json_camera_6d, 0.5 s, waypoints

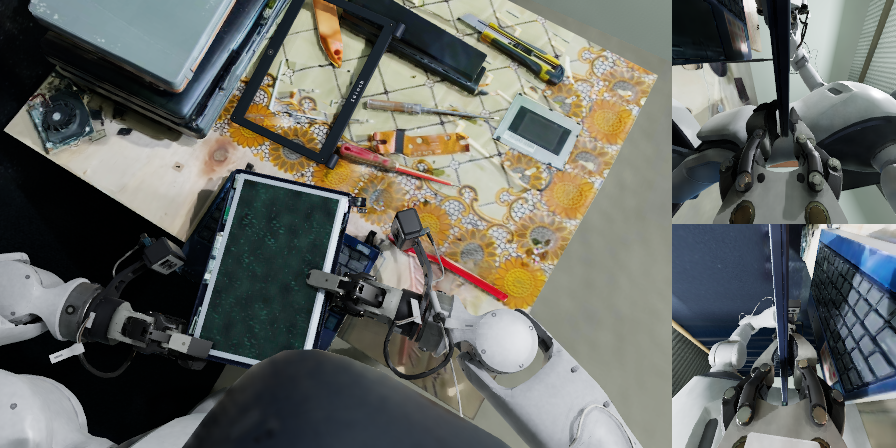R -29 71 762, -94 -33 9, 0 27 96, 11. L -166 155 739, 96 26 -8, -1 -25 -97, 11. Camera 843, 0 -27 -96
{"right": {"position": [-0.029, 0.071, 0.762], "rotation": [0.346, -0.904, 0.249, 0.000, 0.266, 0.964], "gripper": 0.011}, "left": {"position": [-0.166, 0.155, 0.739], "rotation": [0.267, -0.934, 0.236, -0.014, -0.248, -0.969], "gripper": 0.011}}

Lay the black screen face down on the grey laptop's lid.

{"right": {"position": [-0.029, 0.071, 0.762], "rotation": [0.346, -0.904, 0.251, 0.000, 0.267, 0.964], "gripper": 0.000}, "left": {"position": [-0.153, 0.099, 0.756], "rotation": [-0.272, -0.925, 0.264, 0.004, -0.275, -0.961], "gripper": 0.030}}
